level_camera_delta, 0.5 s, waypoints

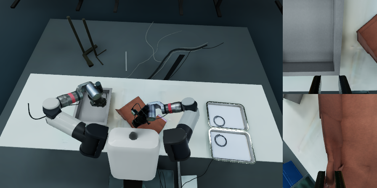R -36 1230 374, -46 88 -13, 71 45 54, 12. L -315 1137 503, 0 100 0, 100 0 -6, 25. Camera 1343, 1 88 47, 100 -1 0

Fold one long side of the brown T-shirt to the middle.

R530533522492503512488 L500500500500500500501
